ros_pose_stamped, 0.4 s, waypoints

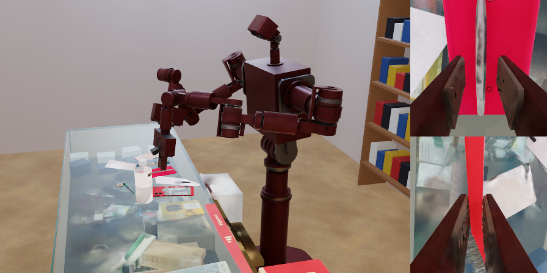R 460 -176 83, 30 27 -91, 95 1 32, 8. L 519 19 32, 12 1 -99, 8 -100 0, 23. Camera 951 1743 806, -32 -88 -34, -94 34 0
right_pose: {position: {x: 0.4597, y: -0.1761, z: 0.0829}, orientation: {x: 0.674, y: 0.709, z: 0.207, w: 0.018}}
right_gripper: {position: 0.0078}
left_pose: {position: {x: 0.5187, y: 0.0187, z: 0.0319}, orientation: {x: -0.997, y: -0.040, z: -0.059, w: 0.003}}
left_gripper: {position: 0.0227}

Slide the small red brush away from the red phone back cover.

right_pose: {position: {x: 0.4593, y: -0.1331, z: 0.0801}, orientation: {x: 0.676, y: 0.707, z: 0.207, w: 0.022}}
right_gripper: {position: 0.0000}
left_pose: {position: {x: 0.5052, y: 0.0214, z: 0.0827}, orientation: {x: -0.986, y: -0.161, z: -0.037, w: -0.023}}
left_gripper: {position: 0.0229}
